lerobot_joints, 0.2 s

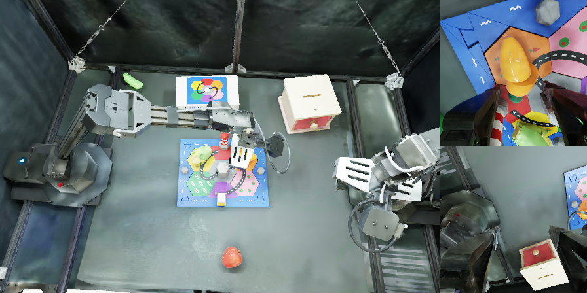R joints 23 -26 15 0 100 -51, -80 -267 281, 0 0 -100, 25 97 0, 59. L joints 10 37 -18 -1 71 17, 85 -25 38, 0 1 -100, -99 14 0, 50. Camera -271 19 890, 41 1 -91, 5 -100 1
{"right_j1.pos": 22.9, "right_j2.pos": -25.6, "right_j3.pos": 15.4, "right_j4.pos": 0.2, "right_j5.pos": 99.5, "right_j6.pos": -51.4, "right_grip.pos": 99, "left_j1.pos": 10.1, "left_j2.pos": 36.6, "left_j3.pos": -17.6, "left_j4.pos": -0.9, "left_j5.pos": 71.1, "left_j6.pos": 17.1, "left_grip.pos": 83}

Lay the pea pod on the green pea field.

{"right_j1.pos": 22.9, "right_j2.pos": -25.6, "right_j3.pos": 15.4, "right_j4.pos": 0.2, "right_j5.pos": 99.5, "right_j6.pos": -51.4, "right_grip.pos": 100, "left_j1.pos": 10.2, "left_j2.pos": 34.6, "left_j3.pos": -20.8, "left_j4.pos": -1.0, "left_j5.pos": 75.5, "left_j6.pos": 17.6, "left_grip.pos": 85}
